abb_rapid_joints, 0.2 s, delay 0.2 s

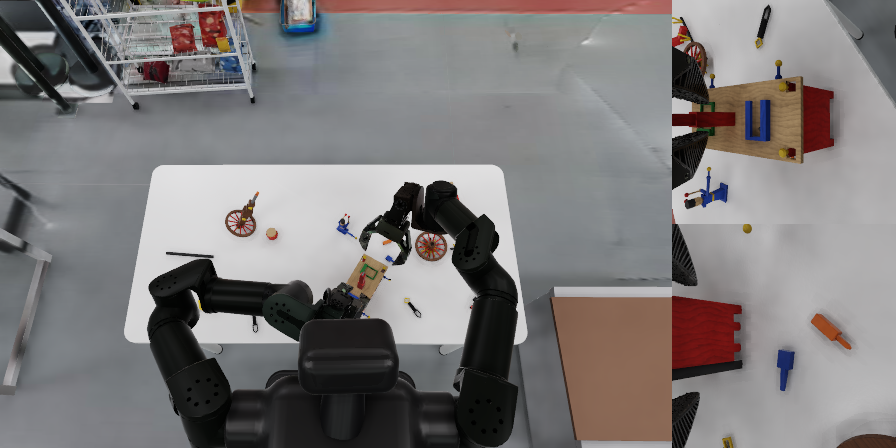R joints -85 -19 125 -45 147 46 -72, 425 -104 71, -43 25 -87, -50 -87 0, 87. L joints -61 35 -84 -136 -61 -25 -86, 306 -37 174, 46 -27 -84, 51 86 0, 25. Camera 29 1 1346, 37 1 -93, 1 -100 -1
T_ROB_R: MoveAbsJ [-85.0,-19.0,124.9,-44.6,147.3,46.4,-71.9], vmax, fine, tool0;
T_ROB_R: g_MoveTo 87.1;
T_ROB_L: MoveAbsJ [-61.2,35.2,-83.6,-136.2,-60.6,-25.3,-85.7], vmax, fine, tool0;
T_ROB_L: g_MoveTo 25.4;

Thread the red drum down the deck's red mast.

T_ROB_R: g_MoveTo 86.7;
T_ROB_L: MoveAbsJ [-71.8,39.6,-80.7,-132.3,-45.7,-40.9,-80.6], vmax, fine, tool0;
T_ROB_L: g_MoveTo 48.4;
